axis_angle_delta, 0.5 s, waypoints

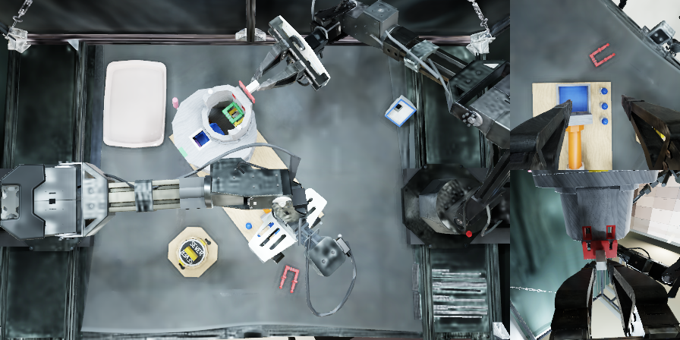R 229 -14 250, -61 80 0, -80 -61 1, 11. L -67 -75 178, -47 -17 -87, -63 75 19, 57. Camera 7 6 846, 10 -2 -99, 0 -100 2

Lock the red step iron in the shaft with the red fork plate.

right position: 0.0 0.0 0.0; gripper: 0.0
left position: -5.5 -2.3 -9.2; rotation: -0.27 -0.19 -0.94 46.3; gripper: 5.7
